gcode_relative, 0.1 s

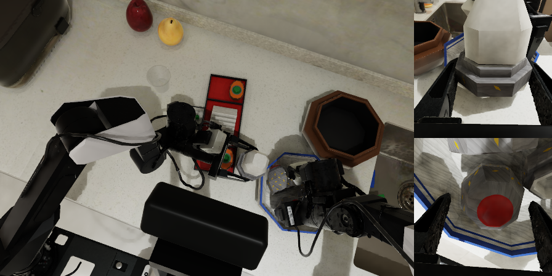R 251 -190 74, 4 11 -99, 48 -87 -8, 77. L 306 -55 142, -1 -100 -2, -100 1 1, 64. Camera 156 0 781, 27 8 -96, 32 -95 1

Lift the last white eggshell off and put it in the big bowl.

T1 G91 G1 X0.4 Y1.4 Z17.1 A0.2 B-0.1 C0.2 S78.0
T2 G91 G1 X0.0 Y0.0 Z0.0 A0.0 B0.0 C0.0 S50.3
